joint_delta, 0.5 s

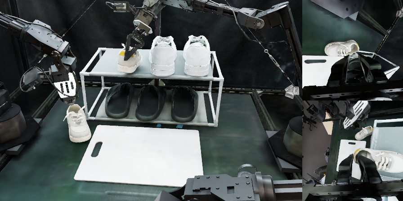R joints -23 24 -36 34 79 -30, 100 83 270, -39 49 -78, 92 21 -33, 10. L joints -2 -18 44 24 75 146, 81 274 119, 39 14 -91, 82 39 41, 28. Camera -745 -72 582, 88 8 -48, 9 -100 1

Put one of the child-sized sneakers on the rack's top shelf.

R441591331505594496490 L495514505505499507501
